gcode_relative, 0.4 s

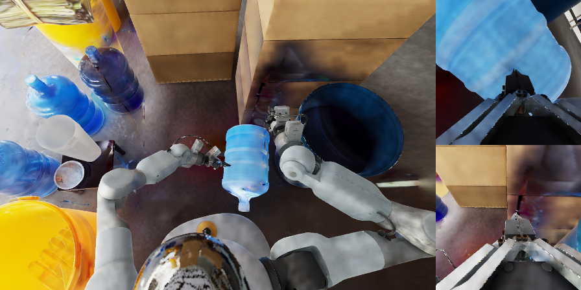R 507 -338 632, 88 -11 -46, -12 -99 0, 0. L 408 -184 233, -23 -80 -55, -77 -19 61, 0. Camera 141 -37 1352, 33 -9 -94, -22 -98 2

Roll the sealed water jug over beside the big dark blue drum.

T2 G91 G1 X-5.0 Y-18.4 Z8.1 A-0.2 B0.0 C0.2 S0.0
